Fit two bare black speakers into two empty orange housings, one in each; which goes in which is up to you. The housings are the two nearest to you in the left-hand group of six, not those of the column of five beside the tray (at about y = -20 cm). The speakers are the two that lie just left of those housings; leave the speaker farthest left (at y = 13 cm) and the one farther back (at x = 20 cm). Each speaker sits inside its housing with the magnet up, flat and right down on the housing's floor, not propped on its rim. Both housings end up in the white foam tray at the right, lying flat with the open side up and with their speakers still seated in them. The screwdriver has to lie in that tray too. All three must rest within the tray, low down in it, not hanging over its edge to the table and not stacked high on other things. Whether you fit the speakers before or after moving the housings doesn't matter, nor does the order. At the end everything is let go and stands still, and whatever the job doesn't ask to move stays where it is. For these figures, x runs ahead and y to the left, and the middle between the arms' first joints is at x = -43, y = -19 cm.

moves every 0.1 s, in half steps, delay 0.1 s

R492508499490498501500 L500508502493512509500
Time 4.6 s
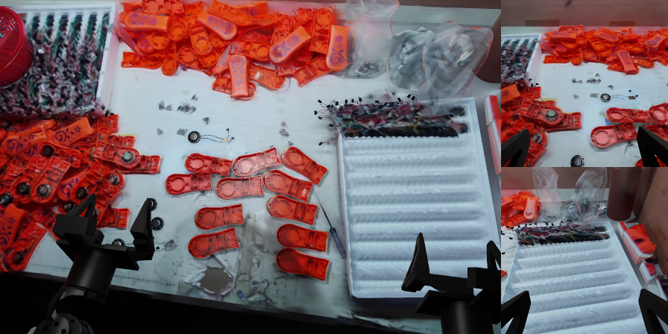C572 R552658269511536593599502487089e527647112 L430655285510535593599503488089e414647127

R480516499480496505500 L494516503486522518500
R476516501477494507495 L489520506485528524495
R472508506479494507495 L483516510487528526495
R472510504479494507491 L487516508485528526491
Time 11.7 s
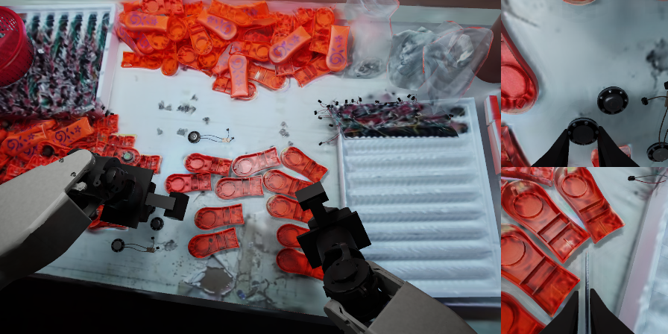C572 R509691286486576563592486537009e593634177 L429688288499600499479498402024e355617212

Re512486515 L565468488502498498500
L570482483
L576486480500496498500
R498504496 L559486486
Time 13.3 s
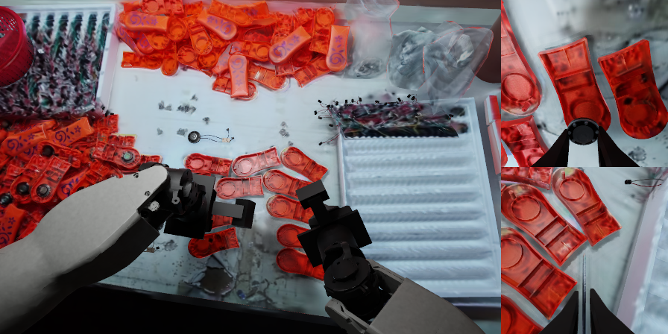C572 R509691286486576564592486537009e596631180 L455689283500600501483501401024e369626217

Re507492509 L498504496
R502498504
R501498504 L498494502
L498494502
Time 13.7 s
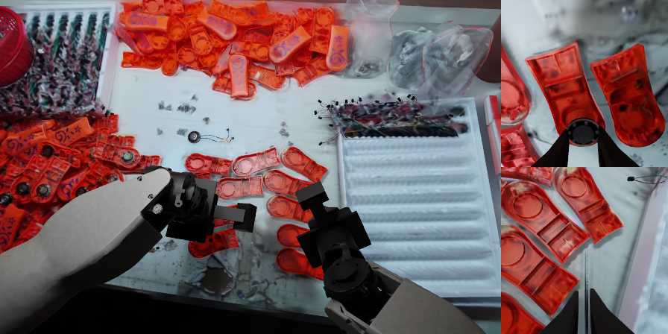C572 R509691286486576563592486537009e596630181 L455691282500600500483500401024e370627216

L498494502
L500496500
hold
hold
hold
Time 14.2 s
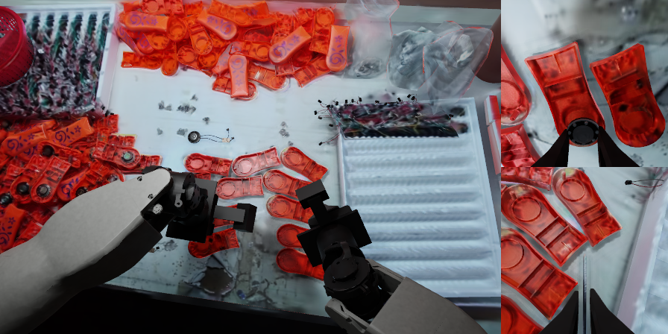C572 R509691286486576564592486537009e596630181 L455691282500600499483500401024e370627216

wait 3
R502506500
R502510500
R504516499 L502504502
R504518501 L502508504
R502518502 L502508504
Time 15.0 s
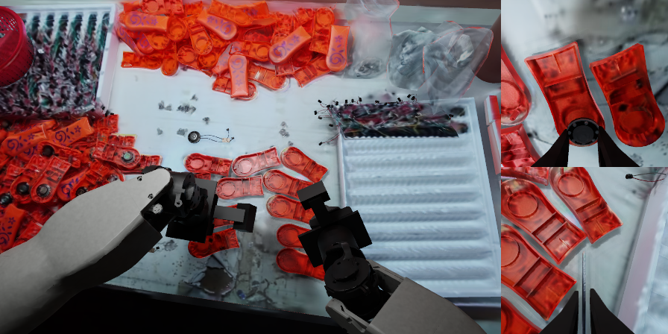C572 R509693286487576564592486536009e596630181 L455691282500600499483499402024e370627216

R502516500 L502508502
R504514499500500500495 L502504502500498500514
R506512499500500498495 L502504502500498500506e507510493
R504510498 Le507508493
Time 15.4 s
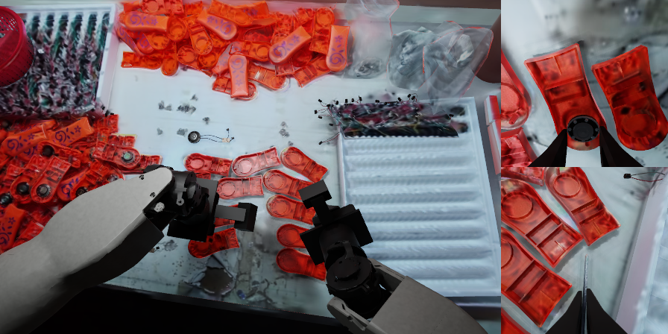C572 R510693288487575565592485536002e596630182 L456691283500600499483499401029e370628216

R501508496 L502504498
R499508496 L501504494
R501508496 L501504496
R501506496
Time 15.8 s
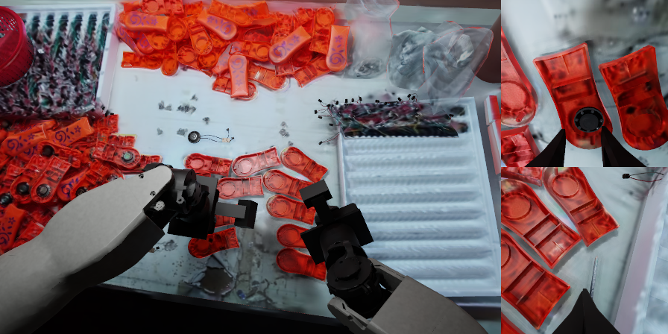C572 R510693288487575565592485536000e596630182 L456691283500600500484500401029e371629216

R501484496 L500500500
R501460496
R502434498 L500488500
R505414505 L500478500
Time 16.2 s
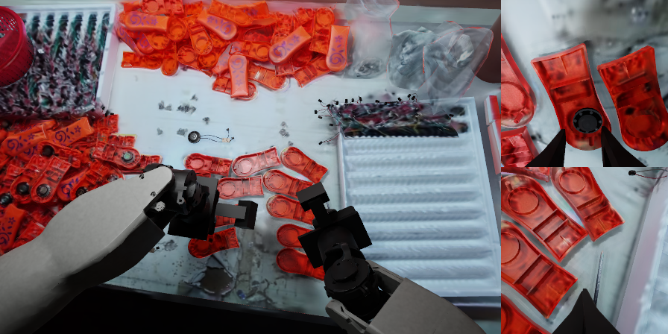C572 R509691285486576563592486537000e597630182 L456691283500600499484499401029e371629216

R509440507 L498480502
R529462504502514504500 L498466502
R548474498501528506500 L498452502
R565484488499534506500 L489450507504508499514
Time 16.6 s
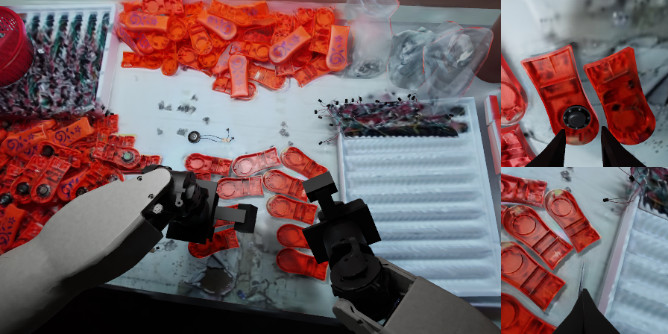C572 R515680287492575565595486528000e599628179 L456687280500600496483496401029e369627216

R564492480499532506500 L479460511504516499514
R558500484499532506500 L462480505502526502509
R551508487499534506500 L456490502500532502500
R525524493501520504500e473530461 L452496502502534502500
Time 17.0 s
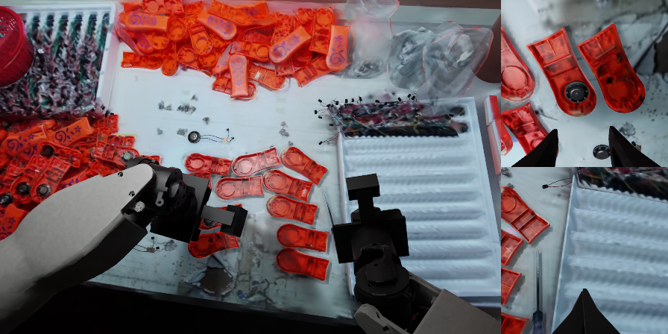C572 R526680284503576565599490507000e600630173 L452682281500600498470498405042e365623217

R503538496e467532466 L452496502502534500500
R489530491 L452494500502536500500
R487510494 L451496498502536500500e454454500
R494492503 L451498498502534500500e456452500
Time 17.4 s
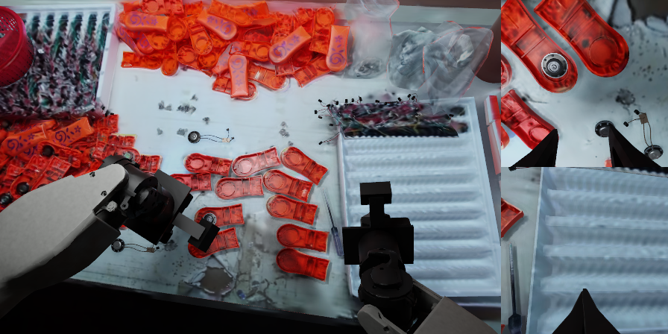C572 R529686283507576564600490501000e596634167 L443682281500600499447499415042e358618215

R499486508e484514488 L450492502502534502500
R499486508e480516484 L453490510502534502500
R494490503 L459496507502534500500
R491502493 L470512504502534500500
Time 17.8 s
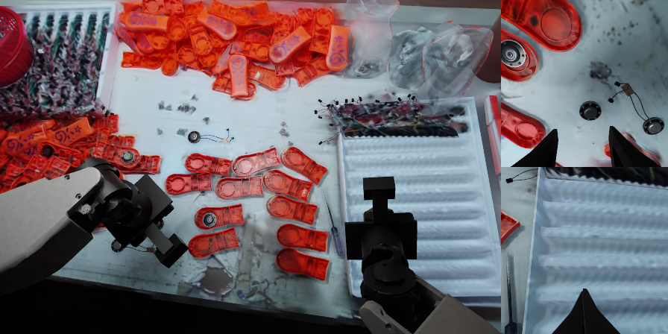C572 R530684285507575566599490500000e595635166 L434682280499600498427498432042e351611214

L480520503502530500500
R505494505e482514484 L490514503502520500500
R502496504e478516483 L497510506502508500500
R496502497 L501510506
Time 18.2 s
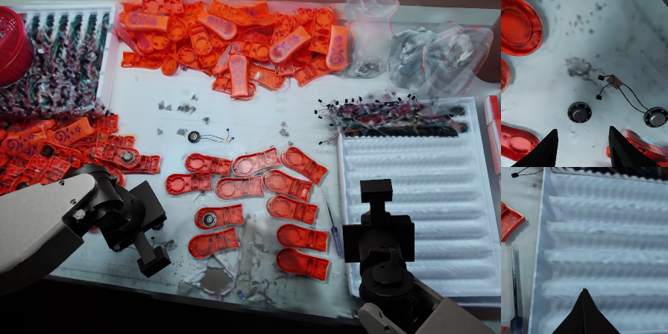C572 R530684284507575565600490501000e593636165 L431686279499600498416499446042e348609213

R495504495 L501512506
L502514504
R504498503e484512488 L502514504
R504498503e482514486 L502514504
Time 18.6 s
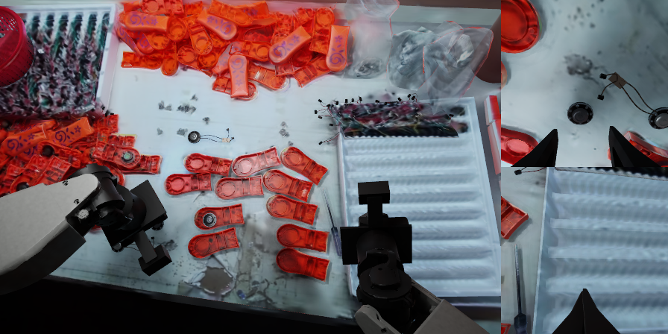C572 R529685284506576565600491501000e592637163 L430688280499600499416499446042e349609214

R498502496 L502508504
R496504497 L502502502
L502498504
R502498504 L501498504
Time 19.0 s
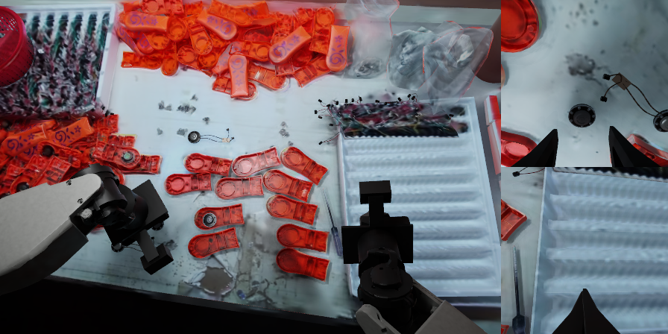C572 R529685284506576565600491501000e590638162 L430689281499600499416499446042e349610214

L502498504
L502498504
hold
hold
